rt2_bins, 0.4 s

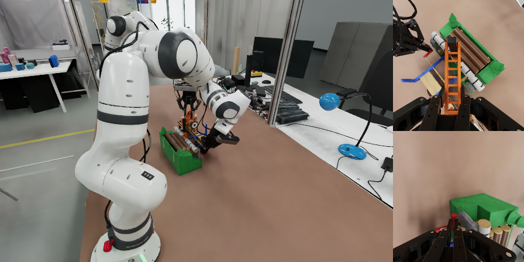R 378 -206 95, -43 20 -88, -90 -12 42, 7. L 359 -16 209, -20 -33 -92, -85 53 0, 31. Camera 53 -936 716, 30 79 -53, 93 -36 0

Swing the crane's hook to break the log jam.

0 128 128 128 128 128 128 236 128 127 130 123 129 126 255
